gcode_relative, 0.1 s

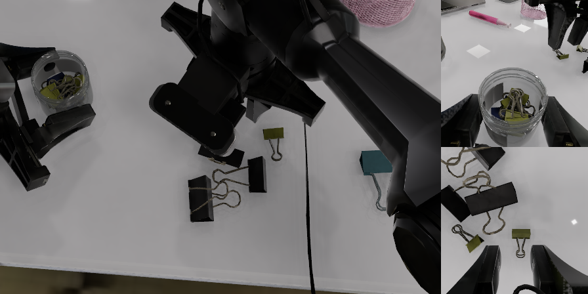R 357 -39 30, -1 -2 -100, 55 83 -2, 26. L 353 126 28, 50 -76 -41, -83 -56 2, 49. Camera 10 1 853, 34 -3 -94, 5 -100 5

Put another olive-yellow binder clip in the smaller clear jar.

T1 G91 G1 X0.4 Y0.4 Z0.1 A0.0 B0.0 C0.0 S29.0
T2 G91 G1 X0.0 Y0.0 Z0.0 A0.0 B0.0 C0.0 S43.7
